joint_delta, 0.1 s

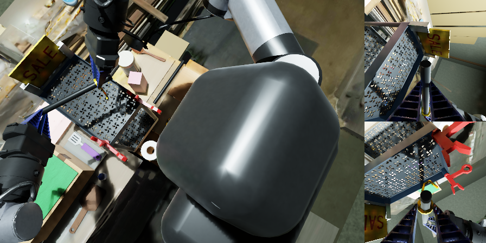R joints -78 -58 39 -89 -110 81 83, 420 -42 400, -1 59 -81, -84 43 33, 30. L joints -40 66 -15 -113 84 50 -2, 495 109 400, 60 -64 -48, 43 -26 87, 14. Camera 113 25 950, 10 -16 -98, -86 -51 0

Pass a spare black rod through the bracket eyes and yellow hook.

R451568526573525499502470 L500500500500500500500486
